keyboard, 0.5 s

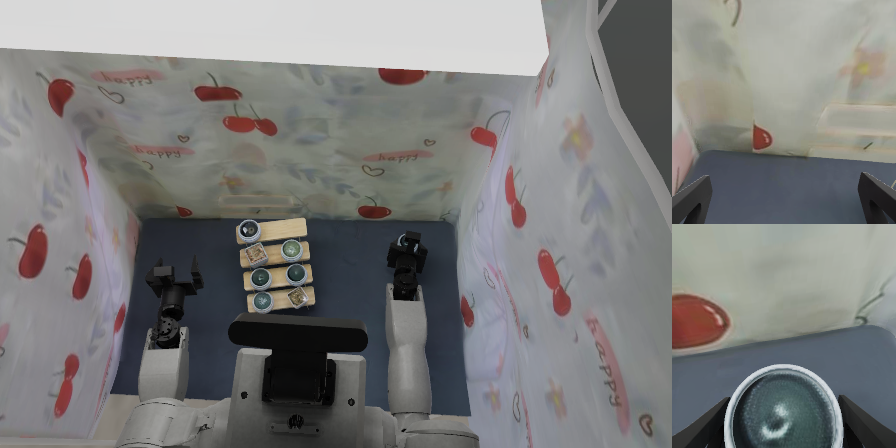R 233 1383 566, 17 50 85, 98 1 -20, 64. L -410 1238 454, -7 20 98, 100 -1 8, 89. Camera 1486, 1 91 41, 100 -1 0

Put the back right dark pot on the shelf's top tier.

R> a94 r54 w33 i1 q7 j2 x41
